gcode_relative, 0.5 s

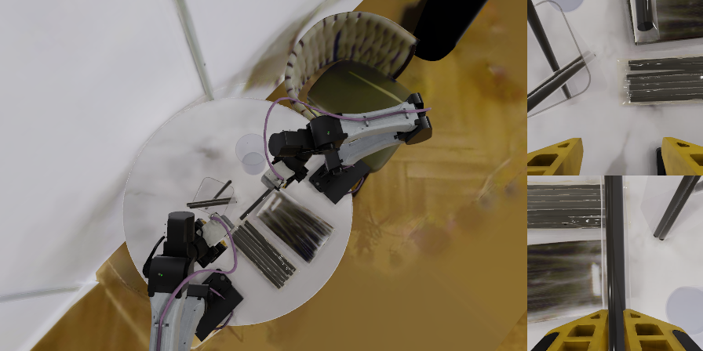R 78 -101 191, 0 56 -83, 100 3 2, 8. L 92 140 223, 4 -46 -89, -100 1 -5, 52. Camera -45 82 1112, 18 -17 -97, -70 -71 0

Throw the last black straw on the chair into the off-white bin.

T1 G91 G1 X0.0 Y0.5 Z-1.4 A-0.3 B0.1 C-0.2 S4.0
T2 G91 G1 X-9.5 Y-23.0 Z15.1 A-2.9 B-2.8 C-2.5 S52.0
